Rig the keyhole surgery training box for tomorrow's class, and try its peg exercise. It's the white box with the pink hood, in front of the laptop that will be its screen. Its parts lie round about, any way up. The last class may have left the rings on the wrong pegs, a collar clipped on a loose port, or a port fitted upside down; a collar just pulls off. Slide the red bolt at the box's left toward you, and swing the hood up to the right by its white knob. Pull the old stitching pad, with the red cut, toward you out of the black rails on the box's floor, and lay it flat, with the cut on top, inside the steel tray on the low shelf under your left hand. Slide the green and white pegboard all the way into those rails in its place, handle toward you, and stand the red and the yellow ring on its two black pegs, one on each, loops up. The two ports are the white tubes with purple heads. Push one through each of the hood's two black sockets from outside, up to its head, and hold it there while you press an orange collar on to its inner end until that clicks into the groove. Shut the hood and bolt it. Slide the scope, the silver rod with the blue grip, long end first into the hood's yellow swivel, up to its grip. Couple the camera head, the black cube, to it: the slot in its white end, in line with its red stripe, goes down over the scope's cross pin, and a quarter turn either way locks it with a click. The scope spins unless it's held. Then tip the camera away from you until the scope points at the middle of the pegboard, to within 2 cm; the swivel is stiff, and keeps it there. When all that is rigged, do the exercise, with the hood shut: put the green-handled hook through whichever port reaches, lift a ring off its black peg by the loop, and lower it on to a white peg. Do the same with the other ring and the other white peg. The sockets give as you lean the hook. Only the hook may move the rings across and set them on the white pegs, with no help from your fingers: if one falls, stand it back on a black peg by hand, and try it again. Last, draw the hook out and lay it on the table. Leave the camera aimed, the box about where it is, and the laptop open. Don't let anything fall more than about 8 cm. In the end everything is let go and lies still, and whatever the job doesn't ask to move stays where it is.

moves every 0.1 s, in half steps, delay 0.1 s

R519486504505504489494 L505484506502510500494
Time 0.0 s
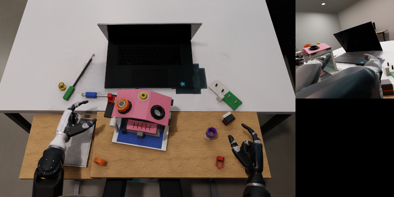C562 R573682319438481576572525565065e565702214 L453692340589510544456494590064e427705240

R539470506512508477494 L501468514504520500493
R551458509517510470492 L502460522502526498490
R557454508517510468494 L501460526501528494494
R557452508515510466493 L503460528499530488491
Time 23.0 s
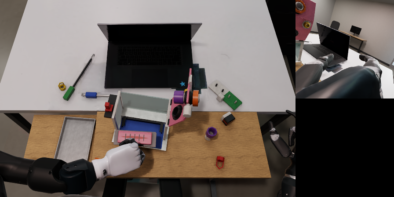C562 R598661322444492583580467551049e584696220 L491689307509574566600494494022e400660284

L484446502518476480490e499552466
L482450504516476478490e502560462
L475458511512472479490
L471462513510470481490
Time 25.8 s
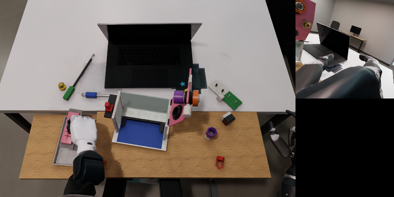C562 R598661322444492583580467551049e584696220 L445699327450584522516484597022e440705248

L491538491486492501490e548508475
L495534488488494499490
L497526492492496501490
L497520494494498501490e531502485
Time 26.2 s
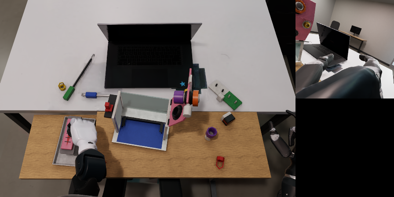C562 R598661322444492583580467551049e584696220 L443706325450586511509493599022e446706245

L495516494494498503490e535502486
L499518492494498501490
L500516496494498501490
L498516496494498501490
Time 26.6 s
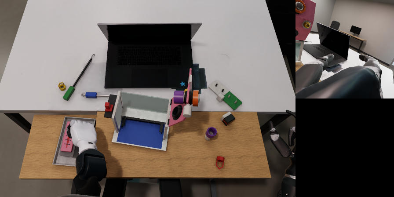C562 R598661322444492583580467551049e584696220 L442709324449586507508497600022e450706243

L498512496
L500506498e514500495
Le514500497
hold
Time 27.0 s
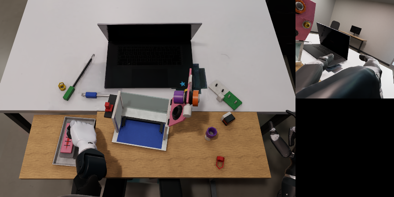C562 R598661322444492583580467551049e584696220 L442711324449586504506499600022e451706243

hold
hold
hold
L504510500
